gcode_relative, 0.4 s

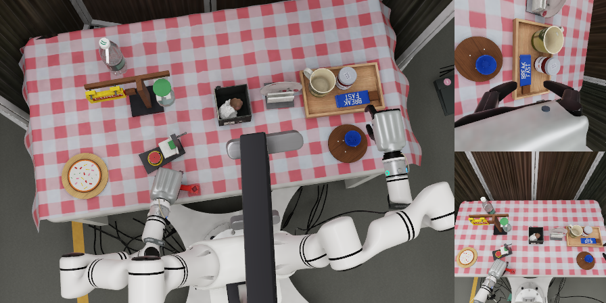R 344 -417 224, 51 20 -84, 85 3 53, 38, tips 2 70 130, 4 130 137, -8 89 82, -26 88 79, -46 93 78. L 250 162 25, -3 -19 -98, 95 -31 3, 16, tips -3 75 130, -1 115 136, 9 85 83, 27 86 78, 45 93 75. Camera 37 37 1814, 17 -2 -99, -14 -99 0

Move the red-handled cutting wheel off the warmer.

T1 G91 G1 X0.0 Y0.0 Z0.0 A0.0 B0.0 C0.0 S43.9
T2 G91 G1 X22.6 Y-63.7 Z13.2 A0.7 B-0.1 C-23.0 S0.0
